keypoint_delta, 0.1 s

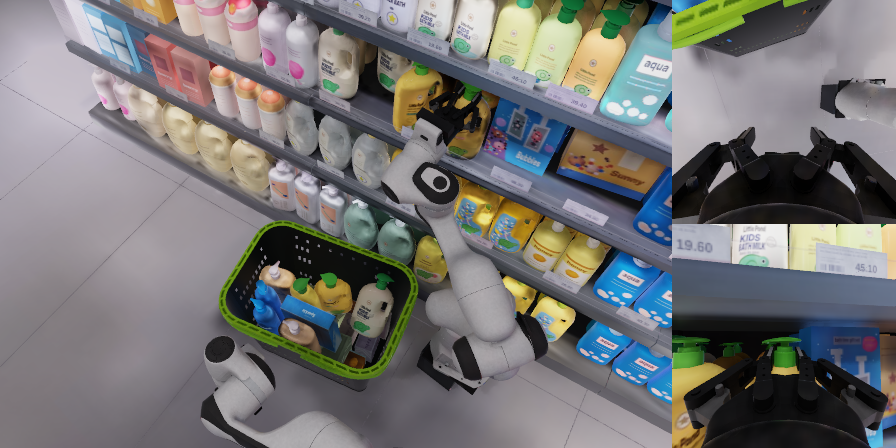R 333 1007 1053, 62 -27 73, 76 1 -65, 31. L -253 1547 455, 3 100 -5, 74 -5 -67, 85. Camera 1991, 0 83 55, 100 0 0

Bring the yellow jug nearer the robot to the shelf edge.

R501504502511502491489501510 L500500500503500497497500503
